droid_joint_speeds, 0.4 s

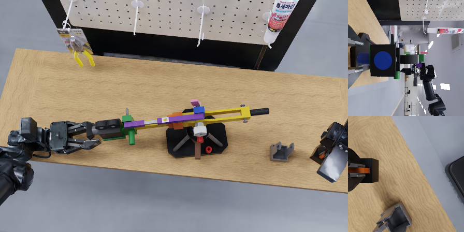R joints -68 -63 77 -74 25 -48 70, 444 -403 210, 0 -1 -100, 50 87 -1, 8. L joints -29 50 -64 -58 73 -44 -76, 415 243 231, 18 -98 5, -98 -18 -1, 33. Camera 136 -7 1164, 36 4 -93, 11 -99 0

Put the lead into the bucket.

[0.00, 0.00, 0.00, -0.01, -0.01, 0.00, 0.00, 1.00, 0.00, 0.00, 0.00, 0.00, 0.00, 0.00, 0.00, 0.69]
